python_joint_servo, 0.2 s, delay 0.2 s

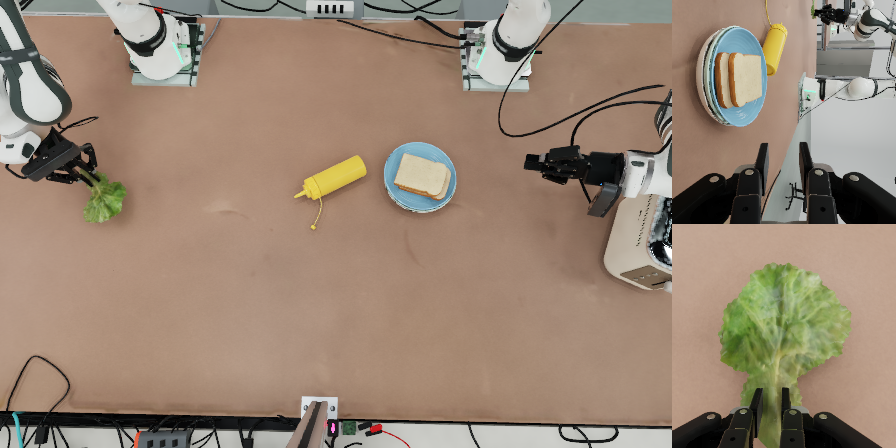R joints -39 3 24 -152 41 158 -91, 428 -618 76, 19 22 -96, 63 -78 -5, 19. L joints 16 22 9 -120 -50 80 63, 427 482 206, -26 -92 -29, -8 -28 96, 28. Camera 868 33 1051, -32 0 -95, -1 100 0
right.servo_j([-0.677, 0.046, 0.421, -2.661, 0.711, 2.763, -1.595])
right.gripper.move(0.019)
left.servo_j([0.288, 0.393, 0.150, -2.099, -0.875, 1.399, 1.104])
left.gripper.move(0.028)

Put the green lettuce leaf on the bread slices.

right.servo_j([-0.562, -0.071, 0.507, -2.753, 0.864, 2.768, -1.646])
right.gripper.move(0.000)
